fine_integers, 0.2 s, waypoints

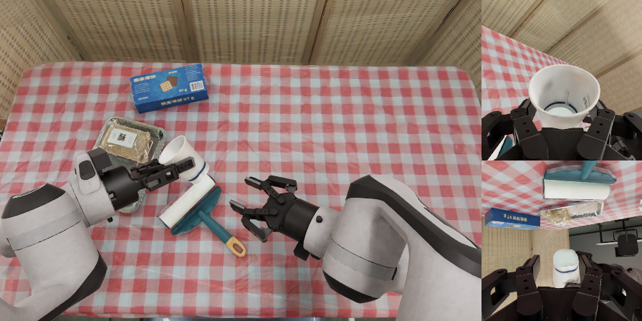R 431 -16 194, 42 85 -32, -88 46 8, 50. L 482 117 223, 57 -78 -25, -38 -52 77, 65. Camera 253 -19 860, 35 2 -94, 8 -100 1
43058,-1607,19360,-9802,17255,7995,4997,48157,11686,22264,19232,-271,8883,6500

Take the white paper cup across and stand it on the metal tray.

42348,-259,18960,-10457,18672,7304,5000,47916,14677,21264,19345,-2184,9004,6500
